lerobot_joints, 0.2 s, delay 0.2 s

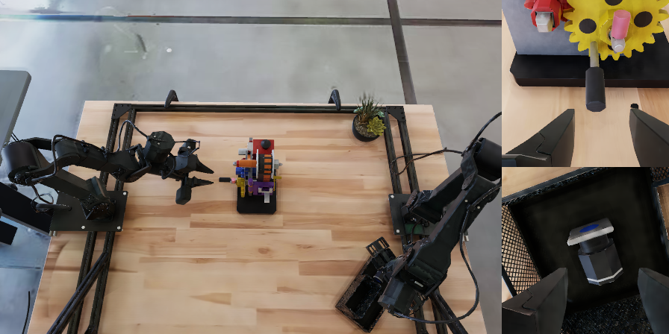R joints 58 84 48 -56 1 -154, -179 -341 59, 4 -3 -100, -85 -52 -2, 39. L joints 30 80 16 31 26 16, 94 144 72, -1 -87 -50, -100 1 0, 29. Camera -300 14 1030, 41 1 -91, 1 -100 0
{"right_j1.pos": 57.5, "right_j2.pos": 84.4, "right_j3.pos": 47.5, "right_j4.pos": -56.4, "right_j5.pos": 0.5, "right_j6.pos": -154.2, "right_grip.pos": 49, "left_j1.pos": 30.1, "left_j2.pos": 80.1, "left_j3.pos": 15.5, "left_j4.pos": 31.2, "left_j5.pos": 26.0, "left_j6.pos": 16.1, "left_grip.pos": 36}

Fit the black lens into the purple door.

{"right_j1.pos": 57.5, "right_j2.pos": 85.7, "right_j3.pos": 45.5, "right_j4.pos": -53.1, "right_j5.pos": 0.5, "right_j6.pos": -154.1, "right_grip.pos": 51, "left_j1.pos": 30.1, "left_j2.pos": 80.1, "left_j3.pos": 15.5, "left_j4.pos": 31.2, "left_j5.pos": 26.0, "left_j6.pos": 16.1, "left_grip.pos": 37}
